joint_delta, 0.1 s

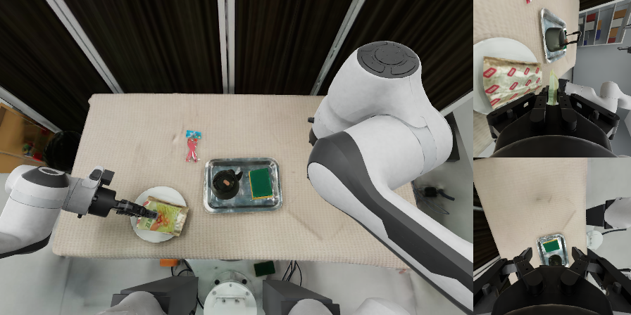R joints -125 35 138 -141 -25 111 80, 402 -199 306, 0 0 -100, -99 11 0, 85. L joints 18 5 11 -154 -46 105 28, 281 226 122, -15 -86 -49, -7 -49 87, 16. Camera 172 -27 876, 37 1 -93, 4 -100 0

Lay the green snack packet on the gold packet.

R503499498501500501500501 L498519497509503510517499
